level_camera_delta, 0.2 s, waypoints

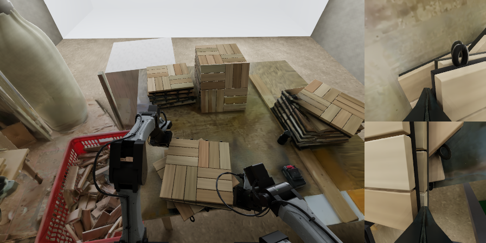R 200 734 232, -31 93 21, 93 35 -15, 0. L -81 747 506, 35 93 11, 92 -33 -20, 0. Camera 825, -1 75 66, 100 1 0

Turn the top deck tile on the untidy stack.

R494498506505509501500 L517496505500509496500
